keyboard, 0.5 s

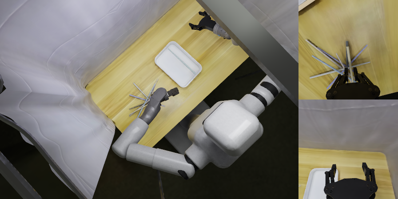R 249 1125 470, -61 58 54, 65 -2 76, 72. L 47 1386 53, -4 100 -2, 42 0 -91, 15. Camera 1457, 0 100 4, 100 0 0

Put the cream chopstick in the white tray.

L> a3 f3 s2 q1
